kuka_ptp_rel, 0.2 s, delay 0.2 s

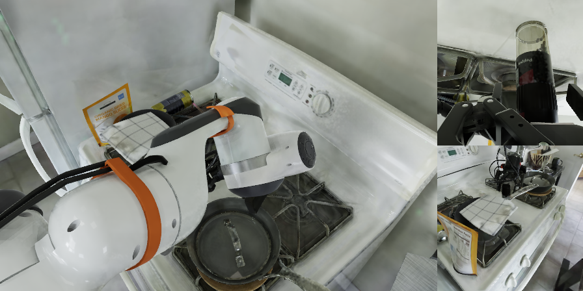R joints -32 31 35 -96 28 106 -118, 606 138 86, -21 68 -70, -96 -29 1, 74. Camera 288 -301 791, 44 51 -74, 76 -65 0

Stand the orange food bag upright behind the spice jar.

GRIP(73.9)
